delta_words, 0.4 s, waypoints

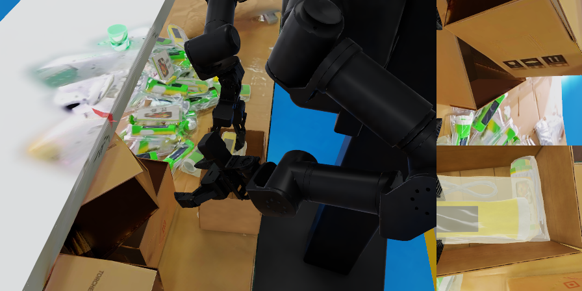R 26 896 750, -4 98 -18, -97 0 22, 40. L -97 826 584, -72 58 39, 47 0 88, 95. Camera 1082, 0 76 65, 100 0 0

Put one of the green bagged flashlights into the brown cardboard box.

R left 5 down 102 away 7 tipaway 1 close 40 L right 0 tipaway 0
